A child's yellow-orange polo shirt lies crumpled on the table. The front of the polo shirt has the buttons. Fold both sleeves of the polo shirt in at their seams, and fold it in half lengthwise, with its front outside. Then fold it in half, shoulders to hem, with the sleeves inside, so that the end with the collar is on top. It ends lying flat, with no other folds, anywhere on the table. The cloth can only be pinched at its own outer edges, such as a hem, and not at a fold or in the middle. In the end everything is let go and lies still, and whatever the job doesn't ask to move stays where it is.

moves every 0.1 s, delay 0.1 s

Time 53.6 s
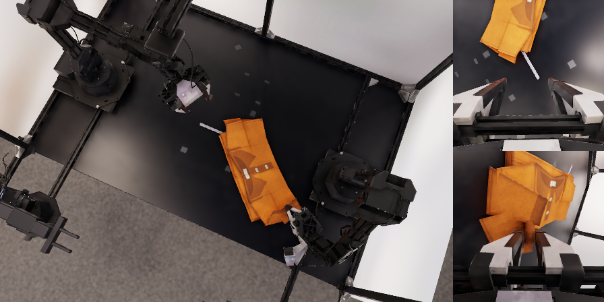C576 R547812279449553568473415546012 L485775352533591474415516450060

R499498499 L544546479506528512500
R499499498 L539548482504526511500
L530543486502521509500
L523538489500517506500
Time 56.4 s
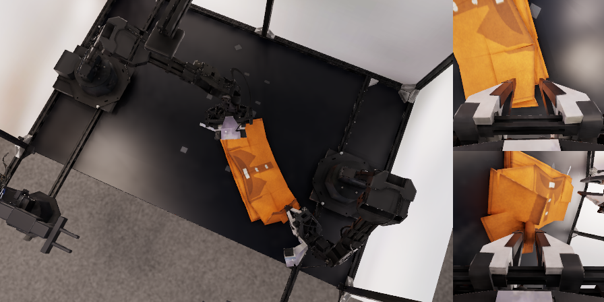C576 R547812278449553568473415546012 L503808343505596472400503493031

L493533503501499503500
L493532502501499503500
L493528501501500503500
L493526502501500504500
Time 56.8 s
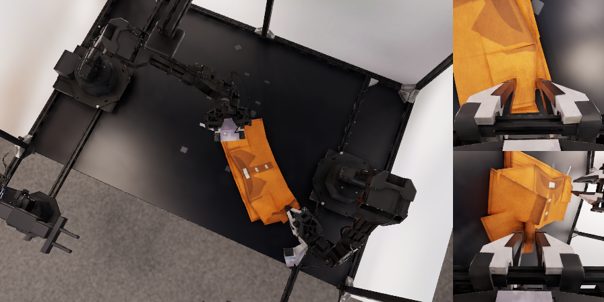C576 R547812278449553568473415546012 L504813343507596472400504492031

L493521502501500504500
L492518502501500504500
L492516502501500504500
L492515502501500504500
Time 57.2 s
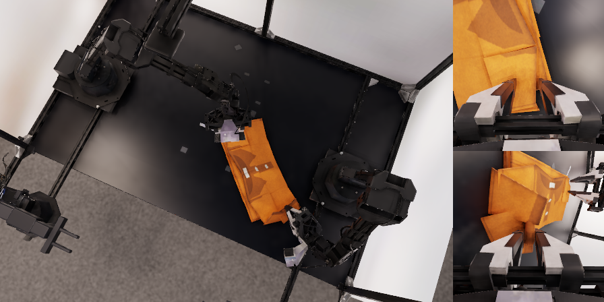C576 R547812278449553568473415546012 L503815343506596472400504492031

L493516502502500504500
L493515502501500503500
L494513502501500503500
L494511502501500503500
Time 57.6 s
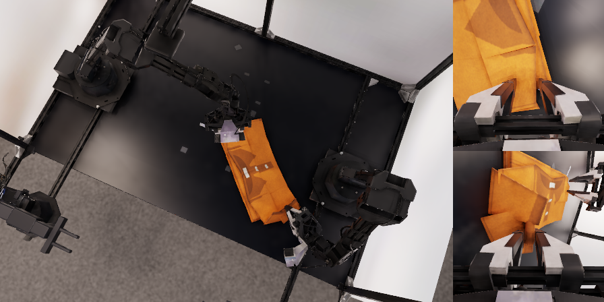C576 R547812278449553568473415546012 L503816343506596472400504492031

L495509502
L495509502
L495509502
L495510502
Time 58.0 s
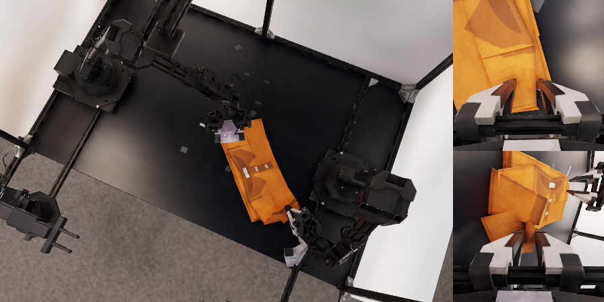C576 R547812278449553568473415546012 L503816343506596472400503492031

L495509502
L496509502
L495509502
L496509502
L496509502
L496509502
L495509502
L495509502
L495509502
L496504502
L496499502
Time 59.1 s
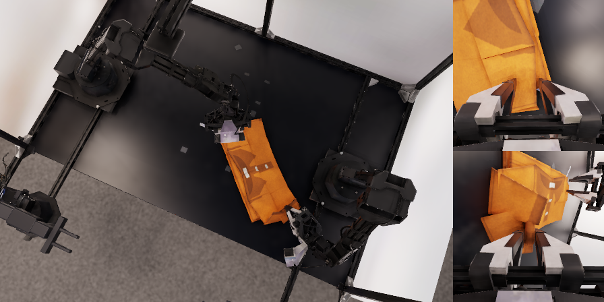C576 R547812278449553568473415546012 L503816343505596472400503492031

L496496503
L498491502
L500492501
L501493500
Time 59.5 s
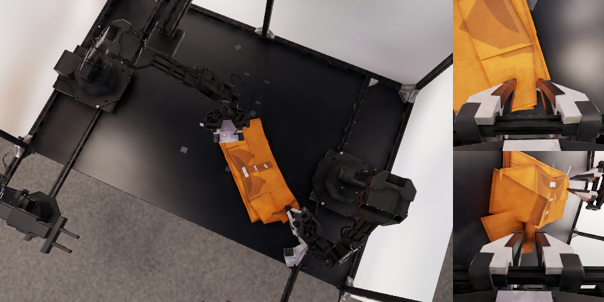C576 R547812278449553568473415546012 L501816344502596472400500493031

L503493500
L503493500
L503493500
L503493500
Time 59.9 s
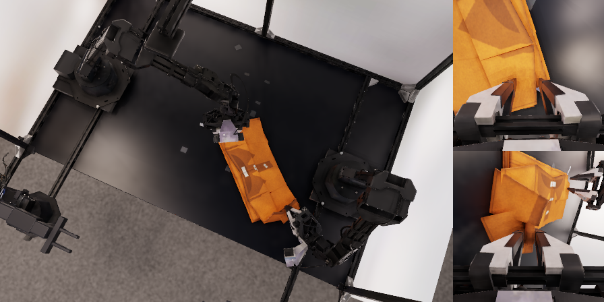C576 R547812278449553568473415546012 L501816344502596473400500492031

L503494500
L503494499
L503494499
L502496499
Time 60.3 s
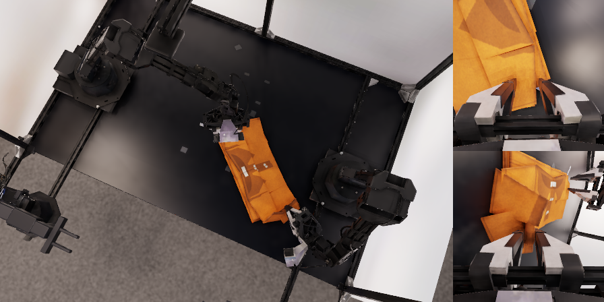C576 R547812278449553568473415546012 L501815344502596473400500492031

L502496499
L502498500
hold
hold
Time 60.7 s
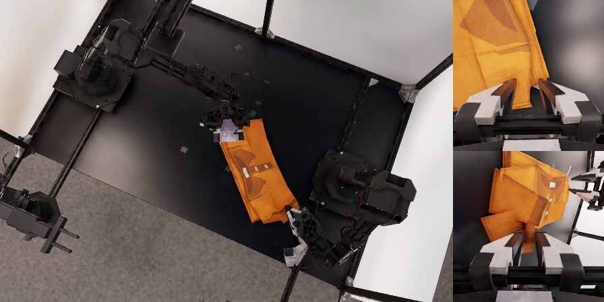C576 R547812278449553568473415546012 L501814344503596473400501492031

L500499499500500500469
L500500500500500500469
L501500500500500500484
L500500500500500500490
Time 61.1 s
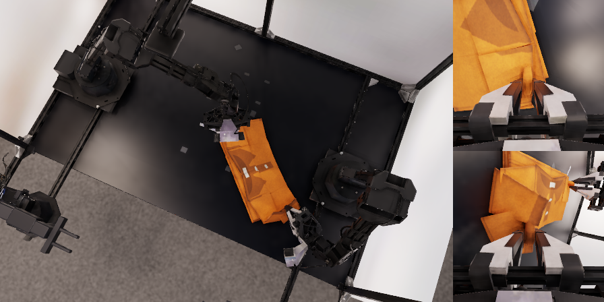C576 R547812278449553568473415546012 L502814344503596473400501492012

L500500500500500500490
L499501500500500500490
hold
hold
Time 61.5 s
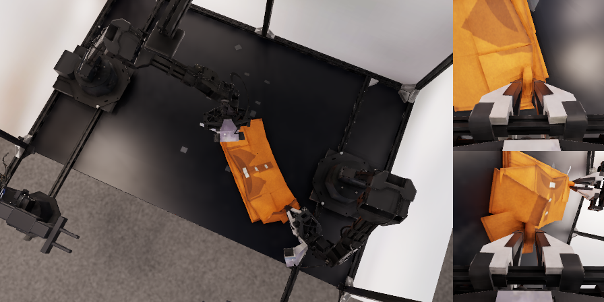C576 R547812278449553568473415546012 L502814344503596473400501492012

hold
hold
hold
hold
hold
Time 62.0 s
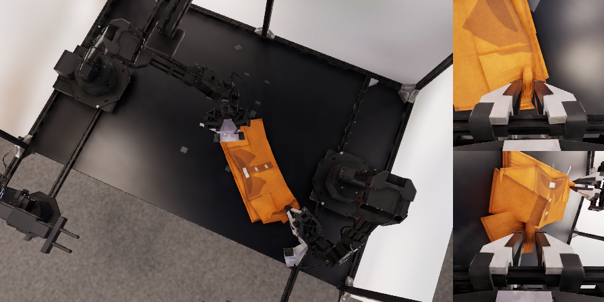C576 R547812278449553568473415546012 L502814344503596473400501492012

hold
hold
hold
hold
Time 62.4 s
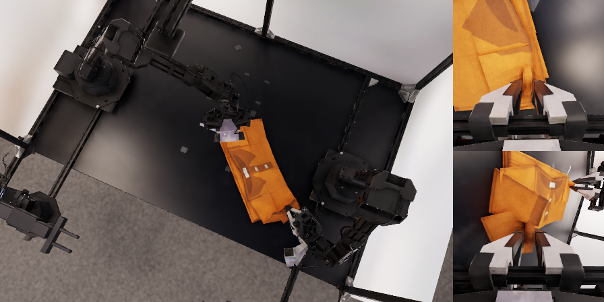C576 R547812278449553568473415546012 L502814344503596473400501492012

hold
hold
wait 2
R499498501 L498499503
R499496502 L496499507
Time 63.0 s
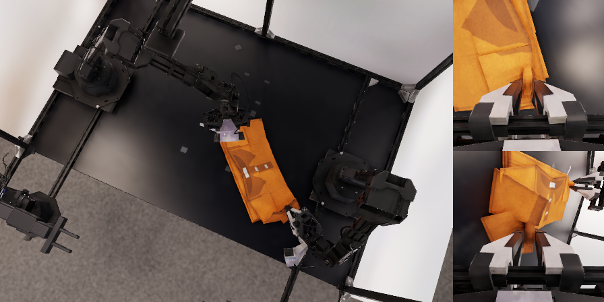C576 R547812278449553568473415546012 L501814344503596473400501492012

R498491503 L491498514
R497487504 L488497522
R495488508 L486497526
R494492512 L485499527
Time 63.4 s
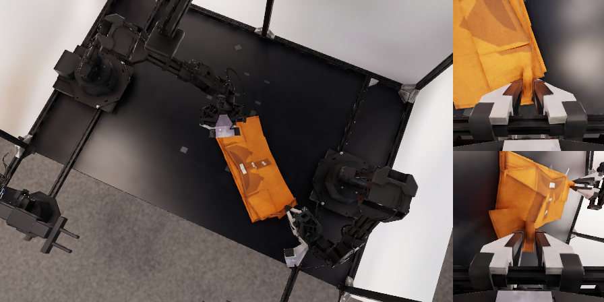C576 R546809278448553567473415546012 L497813349503596473400501492012

R493497515 L485500527
R493501515 L484502527
R493507515 L484502528
R492510515 L483502527
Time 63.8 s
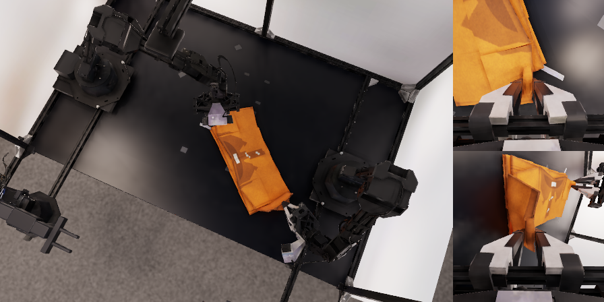C576 R544809282448553567473415546012 L492812358503596473400501492012

R492513516 L484504526
R493515516 L484505525
R495512514 L487505520
R497509512 L490504515
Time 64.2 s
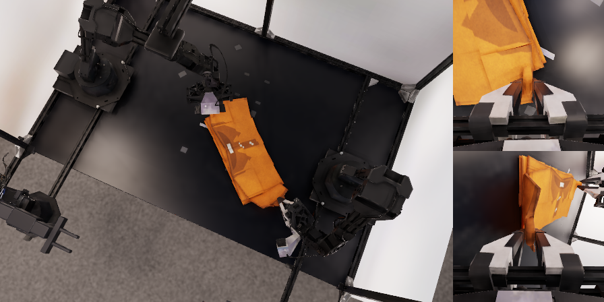C576 R541814286448553567473415546012 L487812367504596473400502492012

R499505509 L494504508
R500502507 L496505504
R501500506 L498505502
R501500506 L499504502
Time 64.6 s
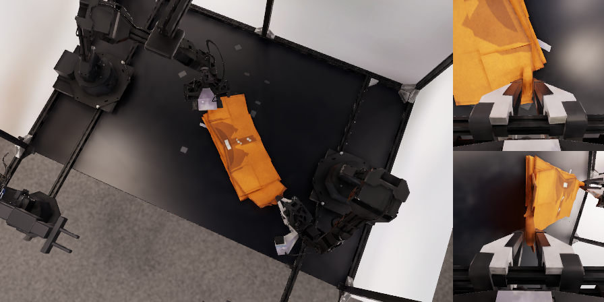C576 R541815287447553567473415546012 L486812368504596472400502492012

R501500506 L499504502
R501500505 L499504502
R501500504 L498504501
R500500502 L498504501
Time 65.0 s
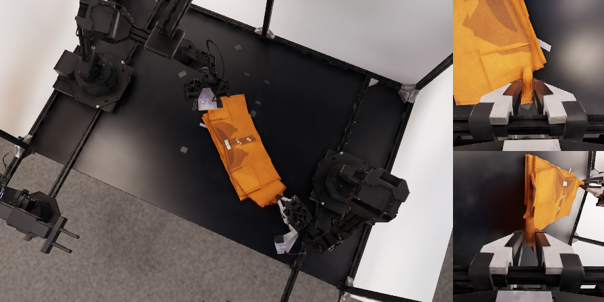C576 R541815288448553567473415546012 L486812369504596472400502492012

L499503501
L499503501
L499503500
L499503500
L499502500
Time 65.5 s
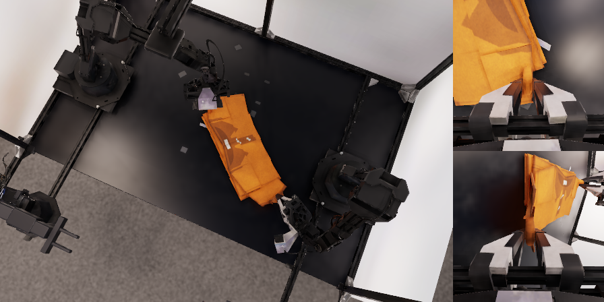C576 R541815288448553568473415546012 L485813369504596472400501492012

hold
hold
hold
R503495497500500499540
R505490493500500500540
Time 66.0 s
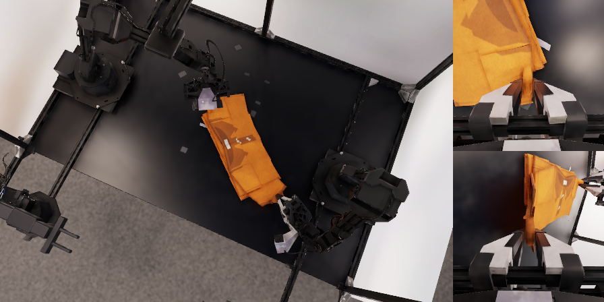C576 R541815288449553568473415546020 L485813369503596473400501492012

R507483490498503500536
R506480486495505500516
R503481487489512500500
R500483489485518500500
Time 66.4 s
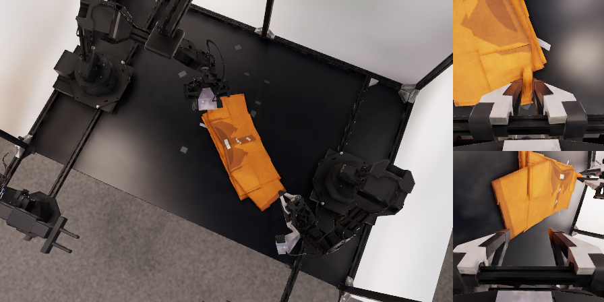C576 R543809286454556569476417551055 L485813369503596473400501492012

R493492495479526501500
R486499500475532502500
R478503502472535504500
R473504502471536507500
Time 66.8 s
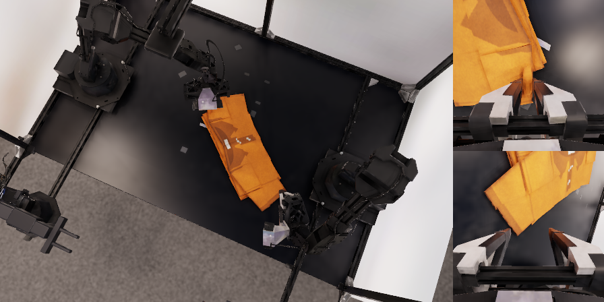C576 R539808286478573564501434575055 L485813369503596473400501492012

R466500503471536510500
R460496505471536512500
R455491510472535515500
R451486514474535518500
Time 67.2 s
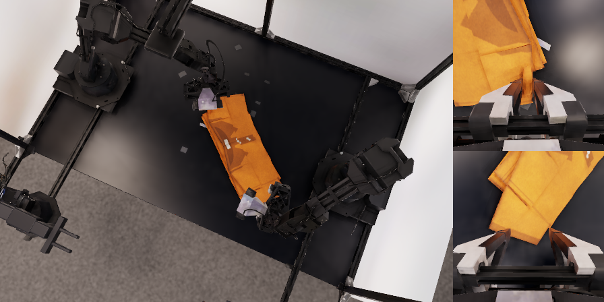C576 R527807291494590543544463582055 L485813369503596473400501492012

R453486516477531518500
R455487516480527517500
R462493513485520514500
R469499510490514512500
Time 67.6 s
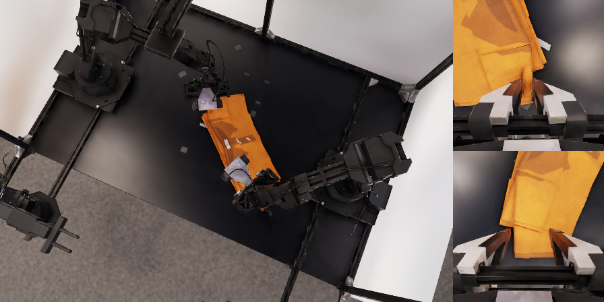C576 R513804300490596524575491565055 L485813369503596473400501492012

R479505503494507508500
R486509500497503505500
R490507498498500503500
R493506498
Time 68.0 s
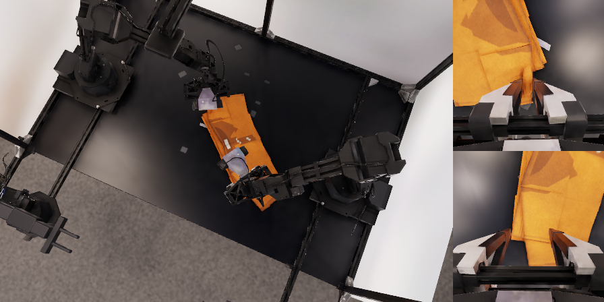C576 R509807301487597521580498560055 L485813369503596473400501492012

R495503499
R496500499
R496498499
R496498499
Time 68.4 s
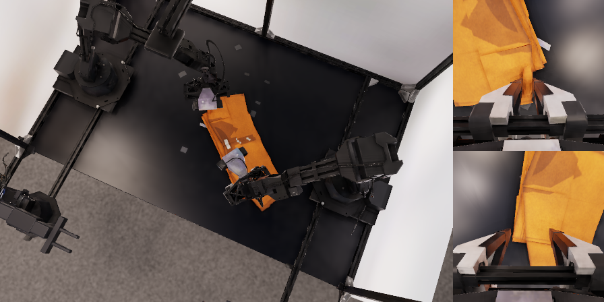C576 R509808301486597520580499560055 L485813369503596473400501492012

R496498499
R496498499
R496498499
R497498500
R497498500
R497498500
R497498499
R498498499
hold
R498499499
hold
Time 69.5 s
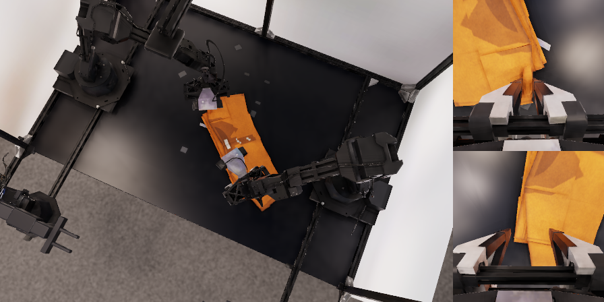C576 R508808301485597520580500560055 L485813369503596473400501492012

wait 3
R500505500500499500500
R500510500500498500500
R501517500500497500500
R503522501500496499500
R505522501501497498500
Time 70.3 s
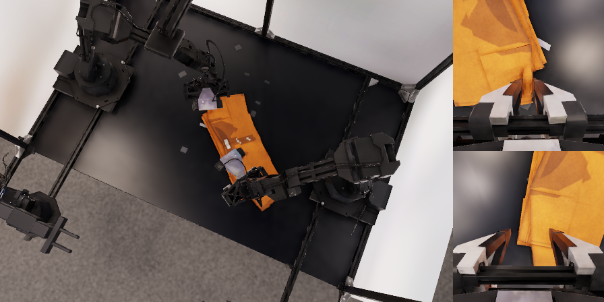C576 R507811300483597519578501563055 L485813369503596473400501492012

R506519502
R506515502
R506512501
R506509501
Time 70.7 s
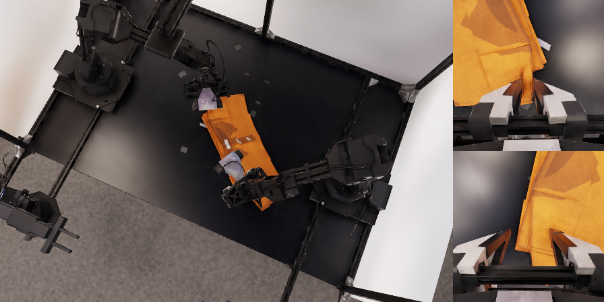C576 R506815300483597519576500565055 L485813369503596473400501492012

R506506501
R507506501
R506505501
R507505501
R507505501
R506505501
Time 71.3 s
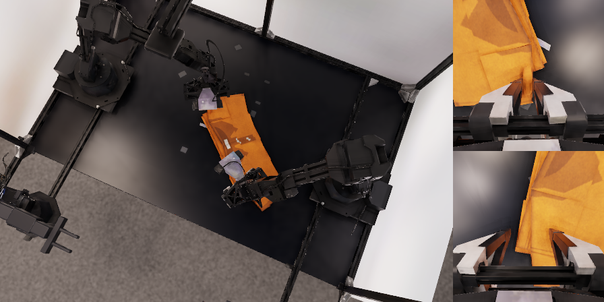C576 R506816300483597519576501565055 L485813369503596473400501492012

R505504500
R505504500
R505503500
R505503500
R504503500
R504503500
R504503500
R504503500
R504503500
R504503500
R504503500
R504500500
R504497500
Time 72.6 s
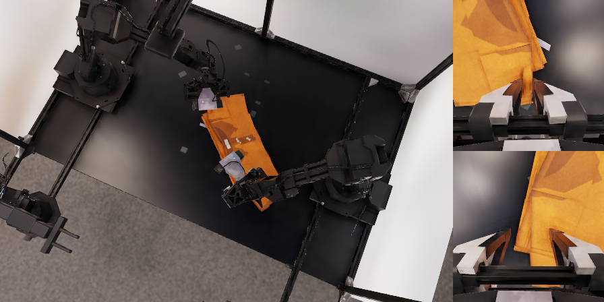C576 R507816301483597520577501564055 L485813369503596473400501492012

R504494500
R504492500
R503493500
R500493500
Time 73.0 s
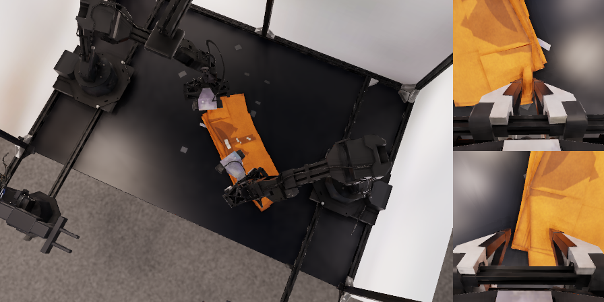C576 R508816301486597520577499563055 L485813369503596473400501492012

R498494499
R498495499
R498495500
R498495500
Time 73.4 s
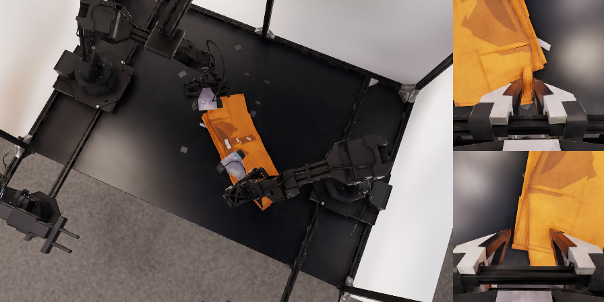C576 R508815301485597520577499563055 L485813369503596473400501492012

R498495500
R499497500
R499498500
hold
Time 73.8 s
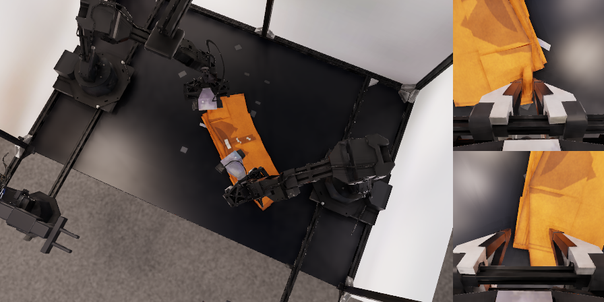C576 R508814301485597520577499564055 L485813369503596473400501492012

hold
R499500500500500500460
R499500500500500500460
R499500500500500500460
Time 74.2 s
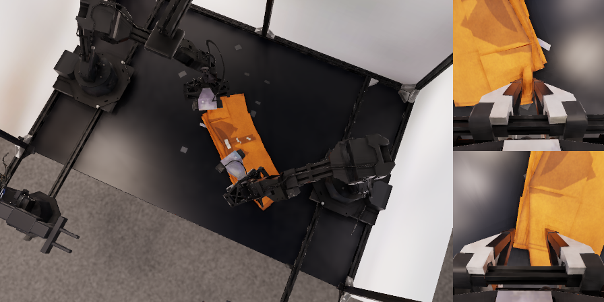C576 R508814301485597520577499564023 L485813369503596473400501492012

R499500500500500500478
R499500500500501500490
R499500500500501500490
R499499500499500501490
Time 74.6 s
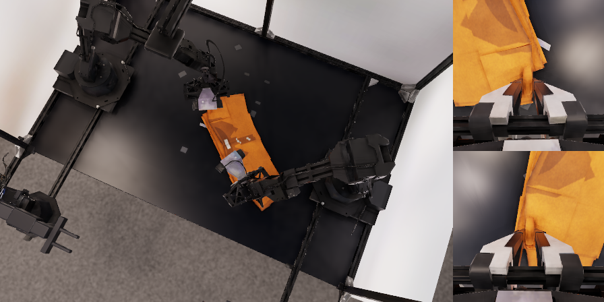C576 R508814301485597520577499564011 L485813369503596473400501492012

hold
hold
hold
hold
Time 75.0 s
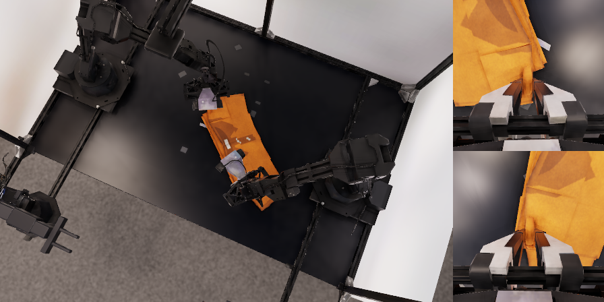C576 R508814301485597519577500564011 L485813369503596473400501492012

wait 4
R500494499500500500507 L499494498500500500507
R500487498 L499488497
R497472494500499500500 L495474490500499500500
R494460489500498502500 L493459484499498500500
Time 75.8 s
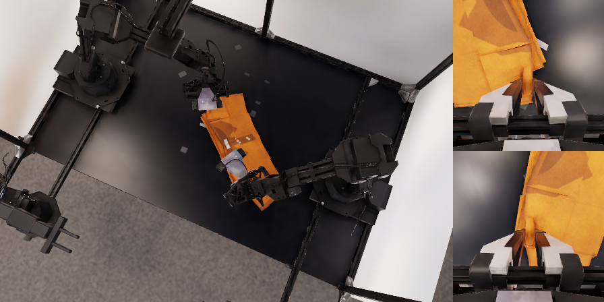C576 R508810301485597519577500564011 L484811369501596473401499490012

R492446483500495504500 L487443473498496500500
R491438477499492506500 L482434466496494501500
R491434473498489508500 L476429460495492502500
R492434473498488509500 L473429456494490503500
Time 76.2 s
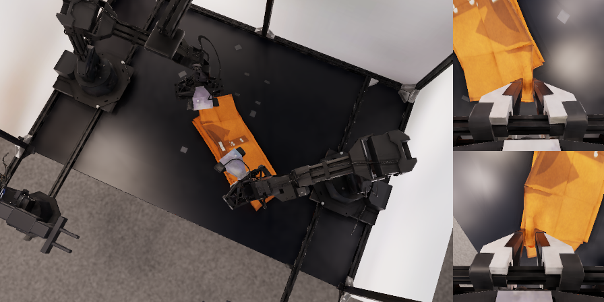C576 R506790295478596517572505569011 L477793360499595470402493481012

R492435473497487510500 L470429453493489503500
R491436473497487510500 L469430452492489503500
R490437473496487510500 L469431451491489503500
R490438472496487509500 L469432451491488503500
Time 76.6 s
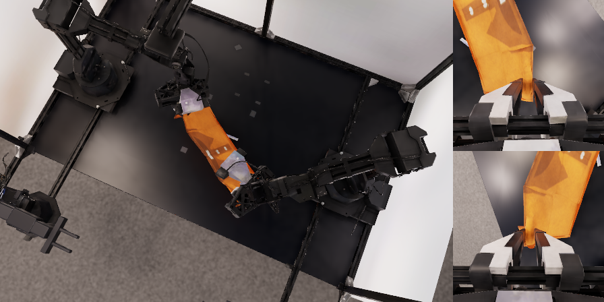C576 R504768287465593509559514579011 L466771345498593463408484465012

R488440471496487509500 L467435448491488503500
R487444469496486509500 L465438445491488502500
R485447467495486508500 L462442442491488501500
R484450466495486508500 L461444440491488501500
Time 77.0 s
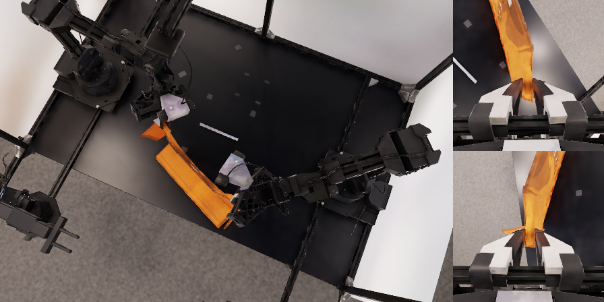C576 R501747277455589498544524587011 L454751327500589455417475450012

R482453465495486507500 L461445439491488500500
R481456464495486506500 L462446439491487500500
R480455464494487506500 L463445439490487499500
R479454464493488506500 L465447439490488500500
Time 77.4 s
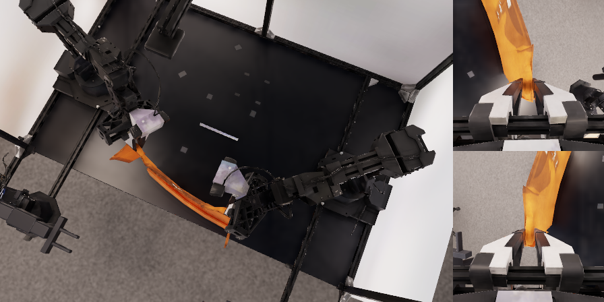C576 R495731267449585486528532590011 L440734307506585448429467437012

R479451465493489506500 L468446441490489500500
R479450465493489506500 L470445444490490500500
R482455468493491505500 L473449452491492500500
R485461472493493505500 L477455460492493499500
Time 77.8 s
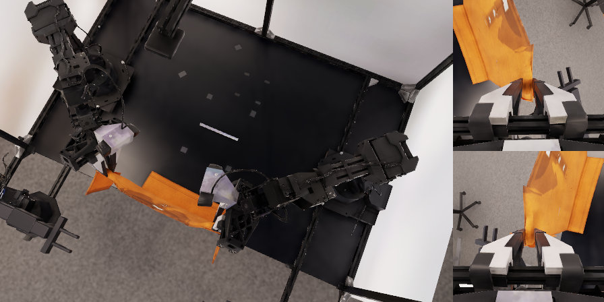C576 R489713257445579473515541590011 L429717288512580441440458432012

R490471478495494504500 L483466472493495499500
R493479483497495503500 L488475480495497499500
R496489487498497501500 L493484489497499498500
R498496490 L497490494
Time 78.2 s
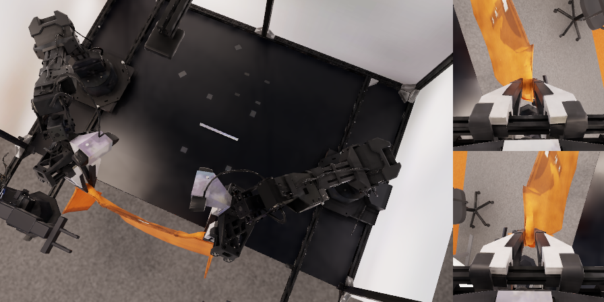C576 R486705253444576467510545588011 L425710280515577438444455430012

R499499492 L498493497
R499499493 L497494497
R499499493 L497494497
R500500493 L497494497
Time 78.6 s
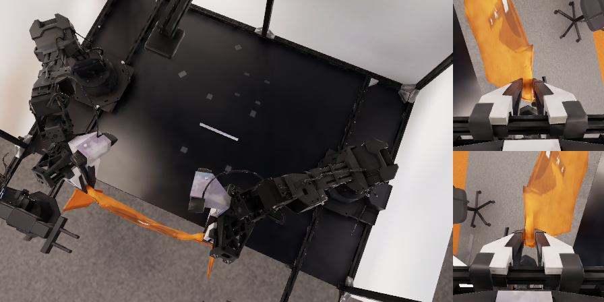C576 R486704252444576467510546588011 L425709280515577438444455430012

R500500494 L497496498
R500500496 L498497499
L499498499
hold
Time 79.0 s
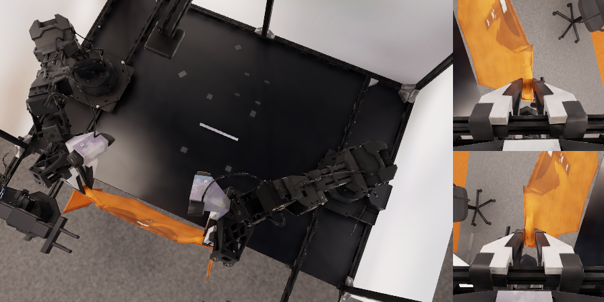C576 R486705251444576466509546588011 L424708280516576437443455431012

hold
hold
hold
hold
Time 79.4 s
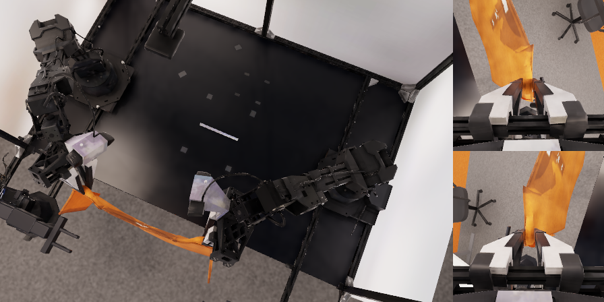C576 R486705251444576466509546588011 L424708280516576437443455431012

hold
hold
hold
hold
